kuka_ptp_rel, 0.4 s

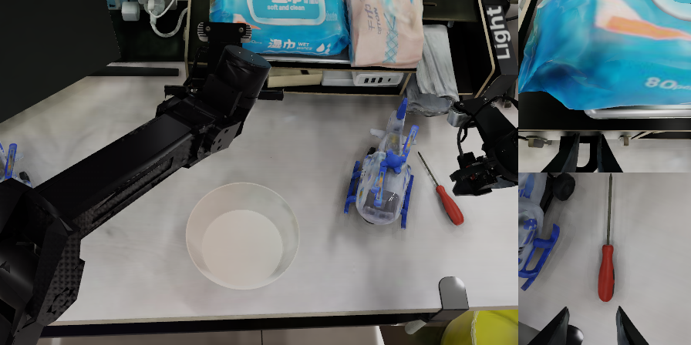R joints -17 111 88 -69 -14 -34, 352 -364 80, 1 23 -97, 31 -93 -22, 36. L joints -38 135 111 -16 -28 -20, 543 -12 93, 80 -4 -60, -6 -100 -1, 16. Camera -5 -2 849, 45 -6 -89, -4 -100 5

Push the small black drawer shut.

R: PTP_REL {A1 0.19, A2 0.97, A3 -2.81, A4 4.06, A5 -0.09, A6 1.33}
R: GRIP(35.8)
L: PTP_REL {A1 -1.47, A2 -6.06, A3 -5.63, A4 -1.01, A5 -1.17, A6 -1.14}
L: GRIP(16.2)
